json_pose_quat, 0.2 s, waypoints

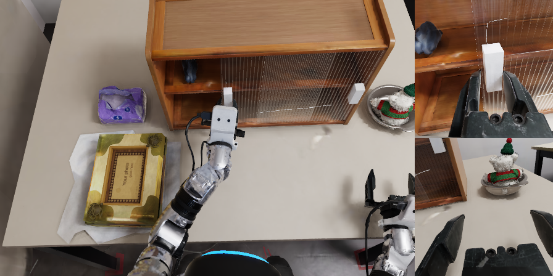R 331 -337 61, 100 -4 -5, -4 -100 -2, 81. L 444 49 157, 99 -4 -10, -4 -100 -6, 26. Camera 2 5 860, 44 10 -89, 11 -99 -6
{"right": {"position": [0.331, -0.337, 0.061], "rotation": [0.008, 0.724, -0.020, 0.690], "gripper": 0.081}, "left": {"position": [0.444, 0.049, 0.157], "rotation": [0.009, -0.740, 0.038, -0.672], "gripper": 0.026}}

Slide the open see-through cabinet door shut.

{"right": {"position": [0.331, -0.336, 0.061]}, "left": {"position": [0.446, 0.051, 0.157], "rotation": [0.010, -0.740, 0.038, -0.672], "gripper": 0.016}}
